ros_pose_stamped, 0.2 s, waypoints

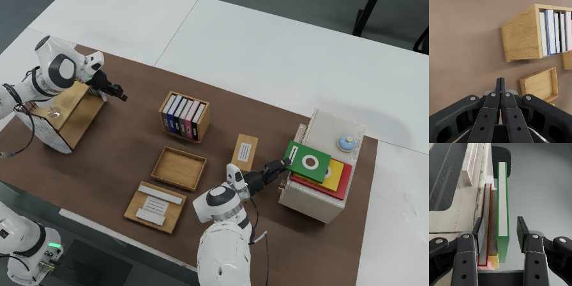R 530 -390 232, 79 -62 0, 0 -1 100, 41. L 591 290 201, 21 -50 -84, -14 -87 48, 1. Camera 5 -341 1189, 46 19 -87, 38 -93 0
right_pose: {position: {x: 0.5303, y: -0.3899, z: 0.2324}, orientation: {x: 0.638, y: 0.307, z: 0.310, w: 0.634}}
right_gripper: {position: 0.0412}
left_pose: {position: {x: 0.5911, y: 0.2900, z: 0.2013}, orientation: {x: 0.958, y: -0.041, z: 0.122, w: 0.255}}
left_gripper: {position: 0.0010}

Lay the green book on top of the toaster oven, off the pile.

right_pose: {position: {x: 0.5282, y: -0.3894, z: 0.2352}, orientation: {x: 0.639, y: 0.306, z: 0.311, w: 0.633}}
right_gripper: {position: 0.0415}
left_pose: {position: {x: 0.5907, y: 0.2903, z: 0.2017}, orientation: {x: 0.958, y: -0.041, z: 0.125, w: 0.256}}
left_gripper: {position: 0.0013}
